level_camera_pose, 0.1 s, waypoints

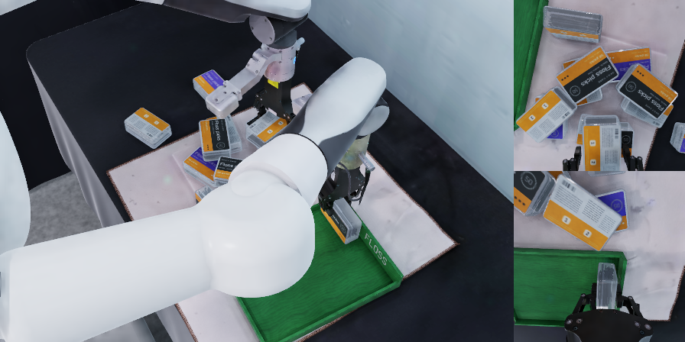R 148 861 598, 1 100 1, 89 -1 46, 29. L 41 853 784, 0 100 0, -72 0 70, 69. Camera 932, 0 79 61, 100 0 0
R537715399501600501589499546029 L510713446500600500428500570069

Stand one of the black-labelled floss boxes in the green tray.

R536718399501600501589499546042 L510714446501600500429500570017
